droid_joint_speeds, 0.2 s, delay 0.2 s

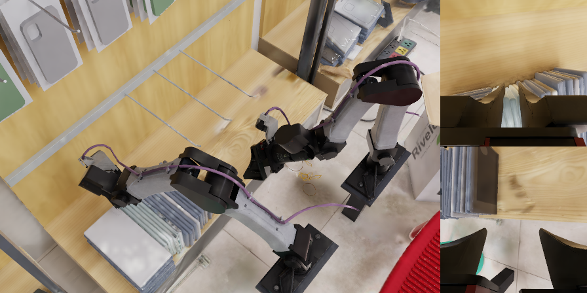R joints 44 97 21 40 15 45, 263 41 125, 73 36 -58, 7 -88 -46, 86. L joints 24 136 94 -17 28 21, 503 343 100, 60 -24 -76, -15 -97 19, 22. Camera -104 596 1274, 36 -40 -84, -75 -67 0

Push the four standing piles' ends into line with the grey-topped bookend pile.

[0.00, 0.04, 0.02, -0.02, 0.01, 0.00, 0.00, 0.00, 0.00, 0.00, 0.00, 0.00, 0.00, 0.75]
